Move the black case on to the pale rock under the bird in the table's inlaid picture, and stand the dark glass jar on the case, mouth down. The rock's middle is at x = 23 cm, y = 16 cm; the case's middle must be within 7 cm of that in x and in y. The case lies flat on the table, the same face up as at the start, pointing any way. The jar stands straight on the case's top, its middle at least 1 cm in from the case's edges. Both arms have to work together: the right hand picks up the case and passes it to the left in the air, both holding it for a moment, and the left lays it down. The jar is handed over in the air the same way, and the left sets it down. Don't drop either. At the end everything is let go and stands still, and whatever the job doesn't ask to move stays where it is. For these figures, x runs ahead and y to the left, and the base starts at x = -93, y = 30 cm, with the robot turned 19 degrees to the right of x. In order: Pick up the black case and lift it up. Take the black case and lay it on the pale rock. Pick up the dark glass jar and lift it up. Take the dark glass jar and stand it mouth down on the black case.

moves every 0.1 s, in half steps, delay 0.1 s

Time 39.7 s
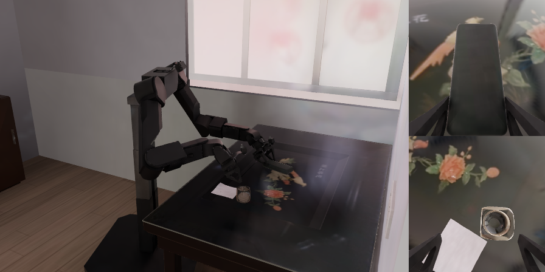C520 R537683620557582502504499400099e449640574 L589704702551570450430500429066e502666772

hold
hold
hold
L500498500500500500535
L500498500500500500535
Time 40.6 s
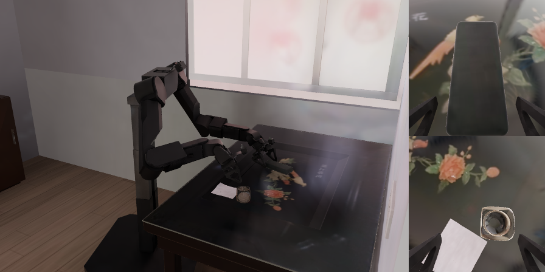C520 R537684620557582502504499400099e449641574 L589705702551570450430500429099e502666772

L502494500
R497506492500502500500 L504474499
R495514485500504500500 L508456501
R491530471500508502500 L505422503491504493500
R493536461500510502500 L497402509484506489500
R501548459500510502500 L475410519472510480500
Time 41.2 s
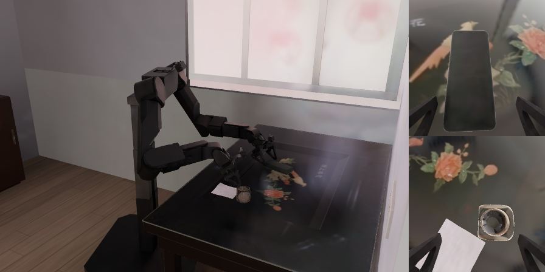C520 R537688618558582501502499400099e447642574 L588698700549569447428498431099e501666774

R512556461500508502500 L449436523463516474500
R520556472503506504500 L421478526462518478500
R526550487503506504500 L419488526462518480500
R526536496 L431476522459518477500
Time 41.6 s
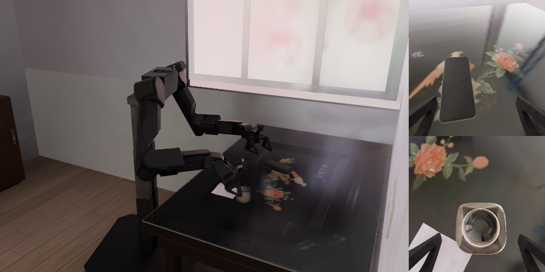C520 R539699612557582498498499400099e447644576 L575686701550538423418493443099e490668784

R524524498 L435474522459520477500
R523510494 L433480524462518478500
R523504494 L433488526464518480500
R516498497 L431492524464518480500
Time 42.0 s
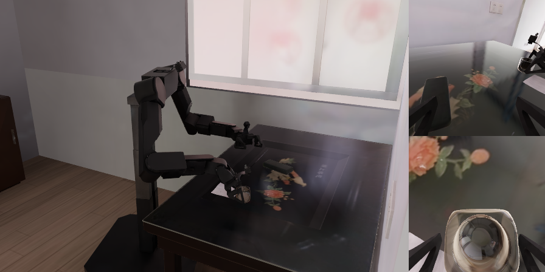C520 R541705612556583498497499400099e449647578 L560677702540501408409494460099e481668791

R512492500 L435496526464516482500e470502513
R512488498 L441500524469516485500
R512488498 L451500523473512486500
R512486498 L466500516480508491500
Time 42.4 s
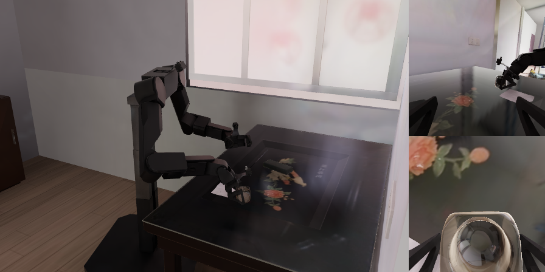C520 R542706612556583498497499400099e449647579 L549674705528474407404499472099e477669793

R508488501 L474504513487506496500
R502494502 L485512509
R500496502 L497512509
L501510508
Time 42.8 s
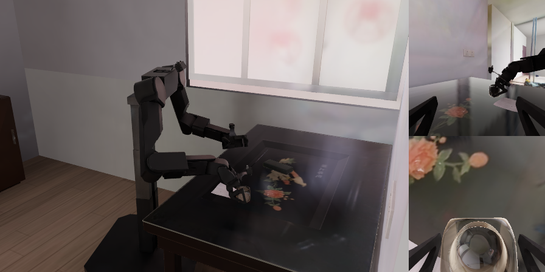C520 R543705612557582498497499400099e450647579 L544673706523464409403501475099e476669793

L501510508
R500496502 L501510508
R500496500 L501510508
L501508508
L499504506
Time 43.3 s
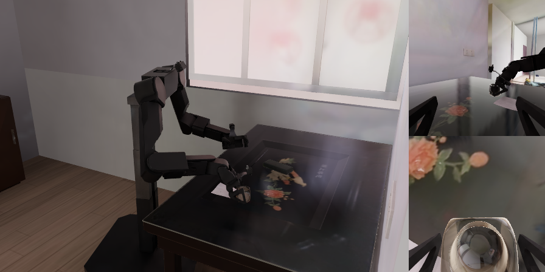C520 R543705612556583498497500400099e450647579 L545674706523465409403501475099e476669793

hold
hold
hold
hold
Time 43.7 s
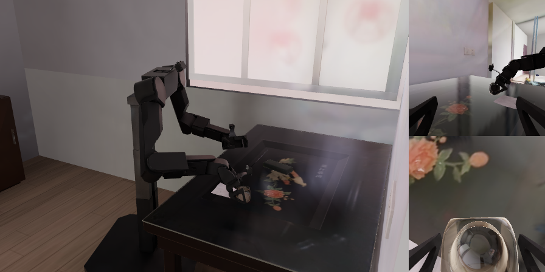C520 R543705612556583498497500400099e450647579 L544674707523465409403500475099e475669793

R502498500500500500460
R500498500500500500460
R500498500500500500460
R500498500500500500480
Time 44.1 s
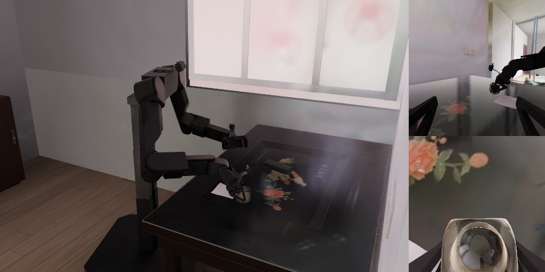C520 R543704612557582498497500400059e450647579 L544675707523466409403500475099e475669793

R500500500500500500488
R500500500500500500488
R500498500500500500488
R500478500
R498456500
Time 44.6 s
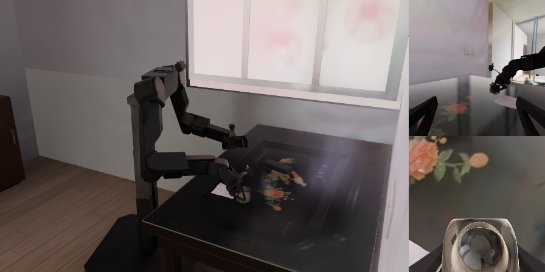C520 R543704612556583498497500400059e450647578 L544675707523466409403500475099e475669794

R502418510506498499490
R511382518511496494490
R525378548529494493490
R524398577546492496490
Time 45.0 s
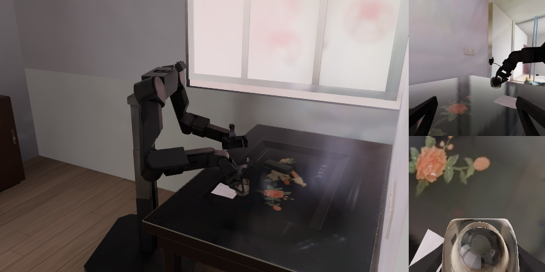C520 R542690616553585508497511401059e450644577 L544675707523466409403500475099e475669794

R521432586552492497490
R522450590555492499490
R518460582553494501490
R515470573554496505490e504552544
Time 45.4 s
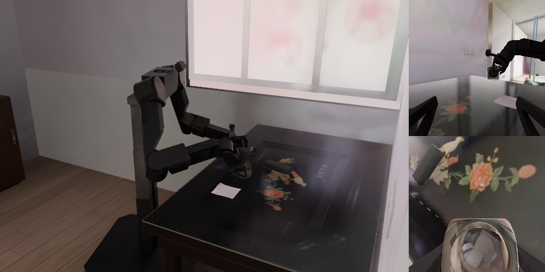C520 R546679634551575543503548412059e452648580 L544675707523466409403500475099e475669794

R514478567554496507490e503556550
R514484569556498506490
R512486567554496507490 L504494487
R512484567554496509490 L507488472
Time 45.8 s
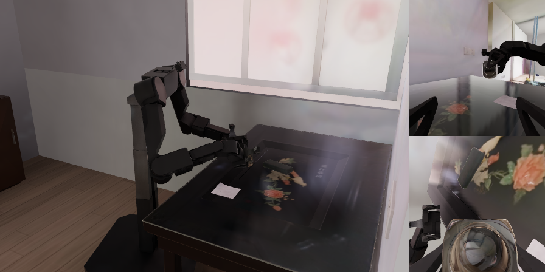C520 R548673647546557568505575434059e454656588 L544675707523466409403500475099e476669793

R512484569554496509490 L511480457
R512484571556496508490 L511472447
R513486573556496508490 L513466449493502497500
R513486573555496511490 L513466459495502495500
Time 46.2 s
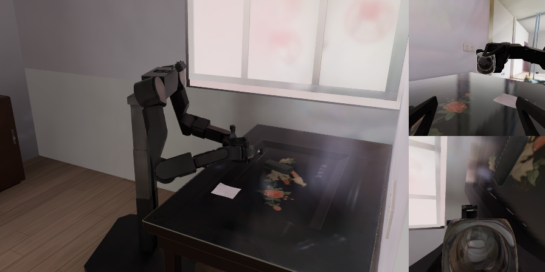C520 R551667664540524589503596473059e457666601 L545675700524468408403499475099e477670790

R510488569550494509490 L508474476
R509488563544496507490 L503480485
R508494545532498507490 L502482487
R504498534523498506490e501520553 L502484487
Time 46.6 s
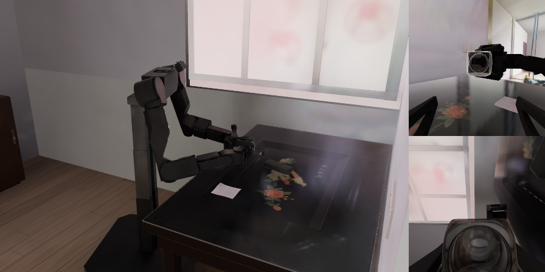C520 R553663676536498593500600503059e459672613 L546674699523468408403500476099e478671788

R502500514513500504490e497512531 L502482489
R501502506507502503490 L502482489
R496504499 L503484491
R496506499 L501490496
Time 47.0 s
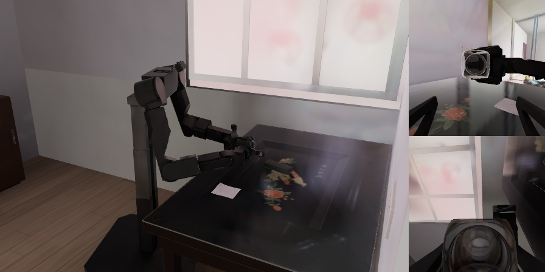C520 R553663678535493593499600508059e460674618 L546672698523467408403500476099e478671788

R498506498 L500496498
R498504498
hold
hold
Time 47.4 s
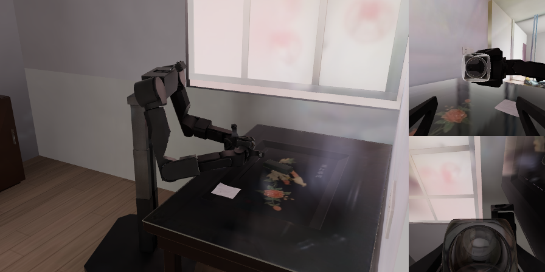C520 R553663678536493593498600508059e459674618 L547672697523467408403501476099e479671787

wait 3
L504490479
L509482460
L516464428496500501500
L523454411
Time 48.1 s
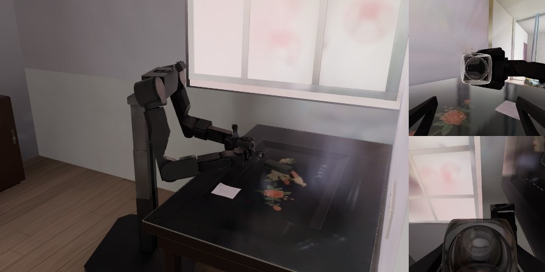C520 R553664678536493593498600508059e459674618 L548670690524468408403499475099e481673782

L519456413
L518464428
L516480454
L513490467
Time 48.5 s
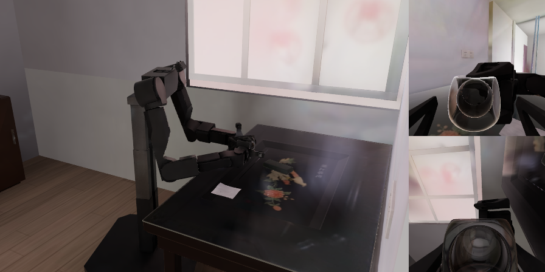C520 R553664678536493593498600508059e459674618 L551662675522465409403501476099e485675772

L510502486
L508508497
L507510503
L507510503
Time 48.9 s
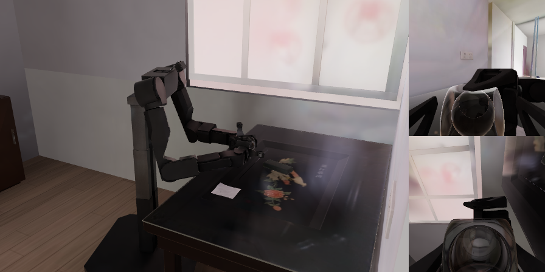C520 R553664678536493593498600508059e459674618 L552661673522465409403501476099e487675769

L507510503
L507510503
L505506503
L504502501
hold
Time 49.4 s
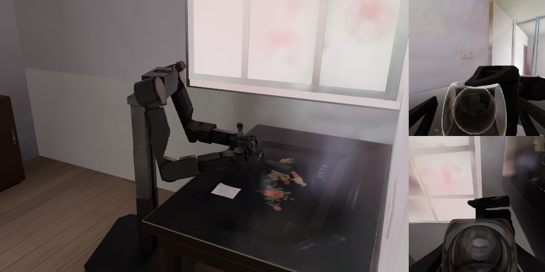C520 R553664678536493593498600508059e459674618 L552662673523466409403500476099e487675769

hold
hold
hold
L500500502500500500460
L500500502500500500460
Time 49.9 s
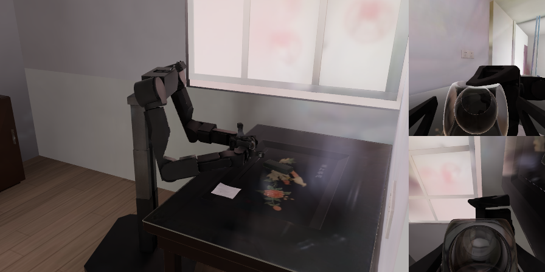C520 R553664678536493593498600508059e459674618 L552662673523466409403500475093e487675769

L500500500500500500460
L500498500500500500481
L498498500500500500488
L498498500500500500488
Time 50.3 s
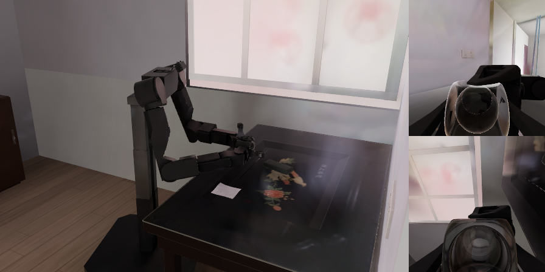C520 R553664678535493593498600508059e459675618 L553662673523466409403500475059e487675769

L498498500500500500488
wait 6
R500498500500500500540
R500498500500500500540
R500500500500500500532
R500500498500500500512
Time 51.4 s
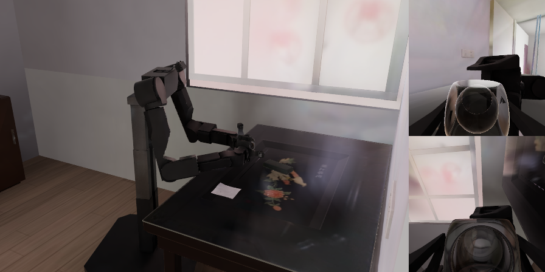C520 R553663678535493593498600509092e459675618 L553663673523466409403500475059e487675769

hold
hold
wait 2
R492502479 L495496519
R485504458 L490494538
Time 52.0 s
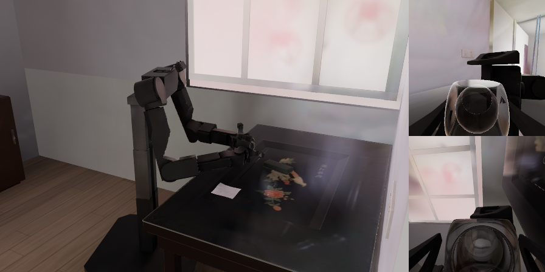C520 R553663678535492593498600509099e459674618 L553662673523466409403500475059e486675770

R476508435 L500494567511496504490
R470510422 L511498587522492510490
R474506433 L534498569533488513490
R479502449 L549502538540486517490
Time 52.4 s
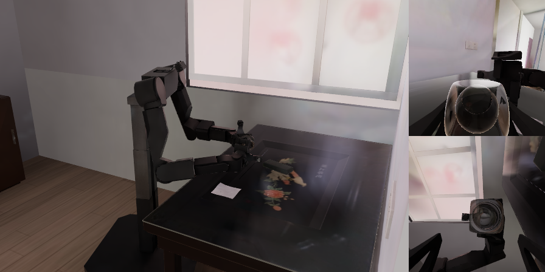C520 R549665667536492593497599510099e454673613 L554665685529480406404495472059e484673778

R487496474 L555504513540486519490
R492496489 L560490504540488517490
R494496499 L563486503540486517490
R494496499 L560490504542488517490
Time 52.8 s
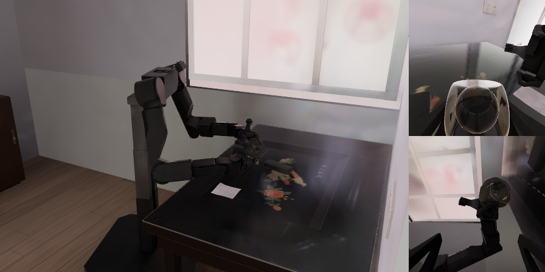C520 R547665662536492593497600509099e452673610 L565672689540517410410488458059e487671781

R494496499 L555496501540488519490
R496494499 L559494498540488519490
R496494499 L560496494540488519490
R498494498 L561500489540488521490
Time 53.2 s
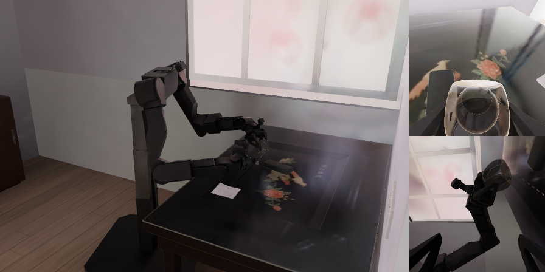C520 R547665662536493593498600509099e451673610 L578675693542555428418490444059e500665776

R498496500 L562510493543486523490
Re499502508 L564514497543486523490
L566520497543486523490
L567526499543486525490
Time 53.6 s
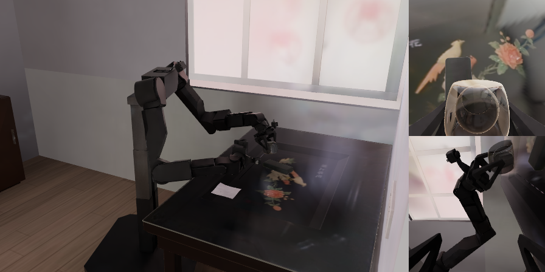C520 R546665661535492593498600509099e451673610 L588678693537578450424495435059e512659769

R501500506 L551550499532490519490
R501500506 L538572499522492512490
R501500504 L513576506514494510490
L501564504508498509490
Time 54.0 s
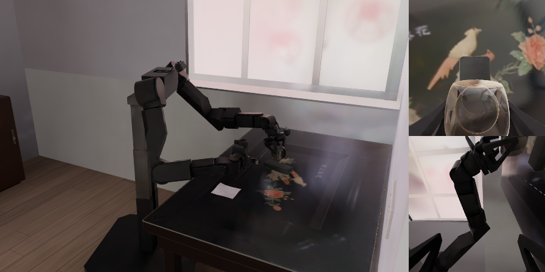C520 R547665662536492593498600509099e451673610 L597690693531590470430500429059e522651760

L498538498
L499526496
L499514494
L497506494
